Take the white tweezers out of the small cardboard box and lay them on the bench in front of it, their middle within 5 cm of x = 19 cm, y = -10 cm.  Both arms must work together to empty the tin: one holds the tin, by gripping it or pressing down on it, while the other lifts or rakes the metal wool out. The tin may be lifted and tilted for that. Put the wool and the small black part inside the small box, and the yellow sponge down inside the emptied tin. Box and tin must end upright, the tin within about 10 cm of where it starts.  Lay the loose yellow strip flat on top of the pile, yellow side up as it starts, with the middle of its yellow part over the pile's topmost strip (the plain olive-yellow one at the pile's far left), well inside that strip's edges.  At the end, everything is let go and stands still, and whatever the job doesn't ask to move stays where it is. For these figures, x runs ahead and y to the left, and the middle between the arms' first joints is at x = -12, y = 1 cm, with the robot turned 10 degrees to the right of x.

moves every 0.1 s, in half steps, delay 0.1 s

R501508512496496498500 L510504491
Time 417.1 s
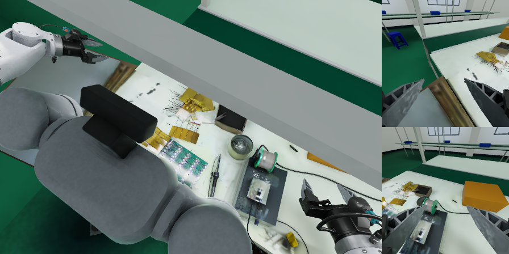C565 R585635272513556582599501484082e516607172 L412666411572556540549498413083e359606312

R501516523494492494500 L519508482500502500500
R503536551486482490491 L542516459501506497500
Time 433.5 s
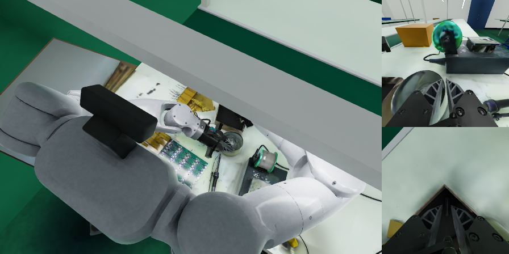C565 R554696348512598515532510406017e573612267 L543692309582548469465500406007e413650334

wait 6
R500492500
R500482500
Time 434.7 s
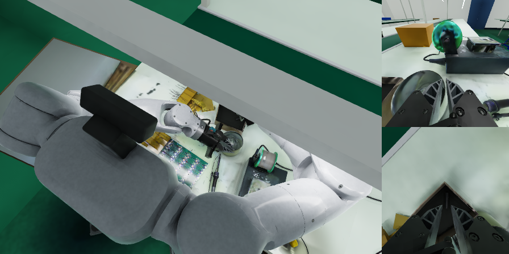C565 R551687345510598514532510406017e575609264 L543692309582548469465500406007e413650334

R475470427496496512500
R472486415496494512500
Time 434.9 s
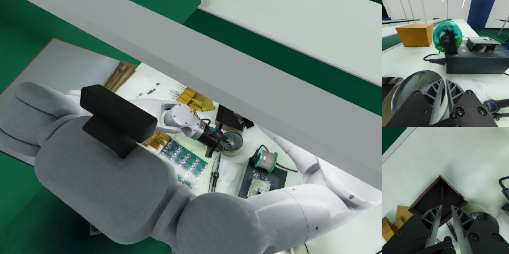C565 R548684338506599513534511406017e577607259 L543692309582548469465500406007e413650334

R477500416495496511507
R482506427494496509507
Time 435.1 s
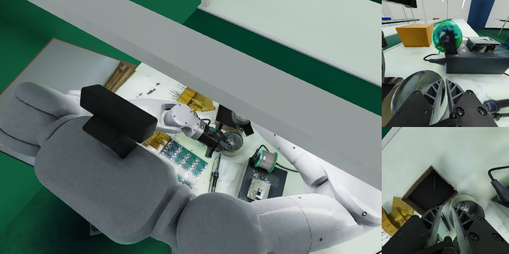C565 R545684330502599511535510407019e579607253 L543692309582548469465500406007e413650334

R490506449496498505505
R494506466
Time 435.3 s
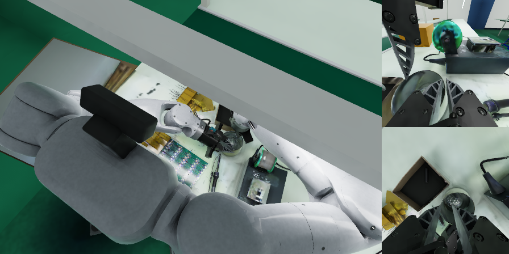C565 R543684324500600510536509407024e579606249 L543692309582548469465500406007e413650334

R499504484
R503502493
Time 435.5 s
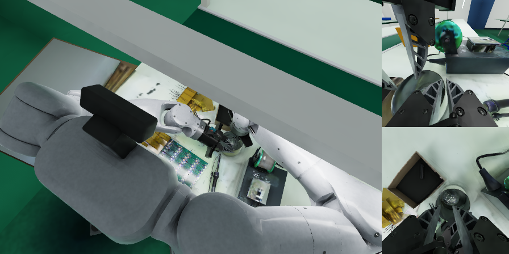C565 R543685322499600510536509407024e579606248 L543692309582548469465500406007e413650334

hold
hold
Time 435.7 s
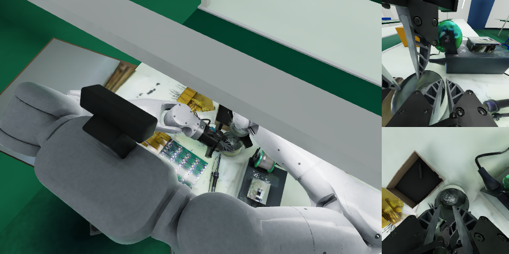C565 R543685322499600510536509407024e579606247 L543692309582548469465500406007e413650334

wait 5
R499506498498498501500
R499512498497498502500
R501528497495500503500
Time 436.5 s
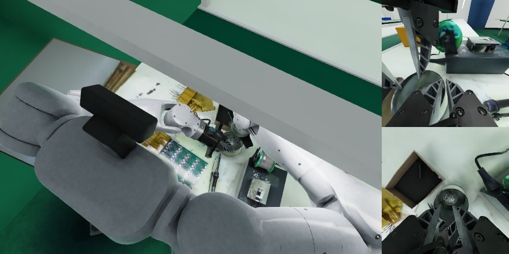C565 R544686322499600509537509407024e579607247 L543692309582548469465500406007e413650334

R498540497495500503500
R496550493495500503500
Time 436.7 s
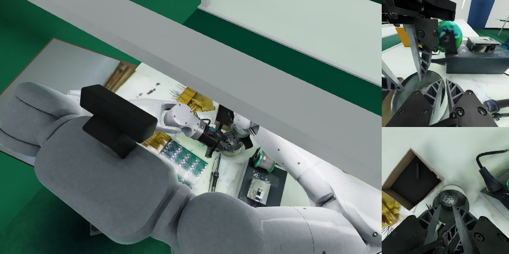C565 R544689322497600508536508407024e579608248 L543692309582548469465500406007e413650334

R497556495495498503500
R497548495
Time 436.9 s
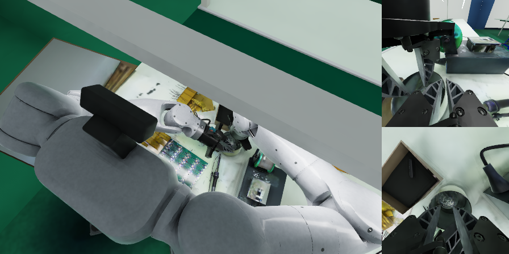C565 R543694321496600506537507407024e579610249 L543692309582548469465500406007e413650334

R498538497
R497524499
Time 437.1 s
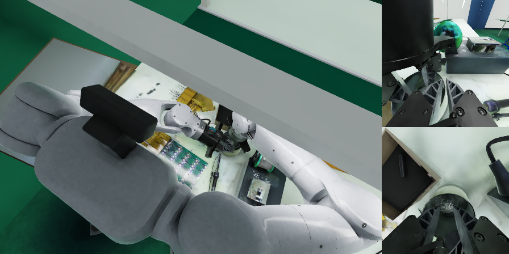C565 R543698321496600506537507407024e578611249 L543692309582548469465500406007e413650334

R499516498
R498506501500500500476
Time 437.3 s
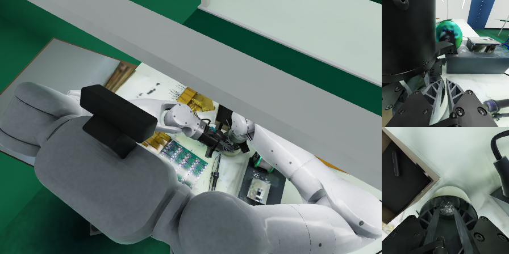C565 R543700321496600506537507407024e578612249 L543692309582548469465500406007e413650334

R498502501499500498476
R498502501499500498488
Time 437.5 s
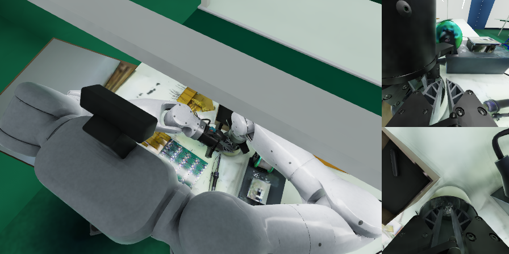C565 R543700321496600505537506407013e578612250 L543692309582548469465500406007e413650334

R500502500500500500488
R501500502500500500488
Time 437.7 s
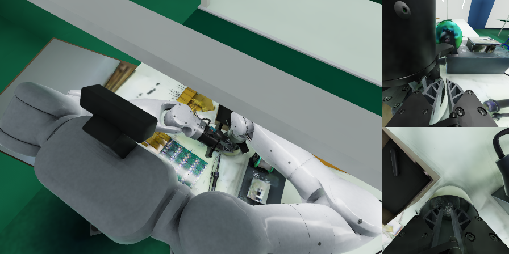C565 R543700321496600505537506407013e578612250 L543692309582548469465500406007e413650334

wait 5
R499490498
R499480498
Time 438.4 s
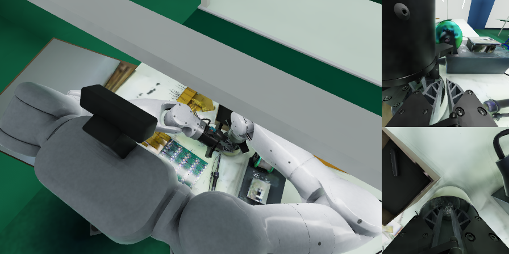C565 R543700321496600505537506407012e578612250 L543692309582548469465500406007e413650334

R499456498
R499438498
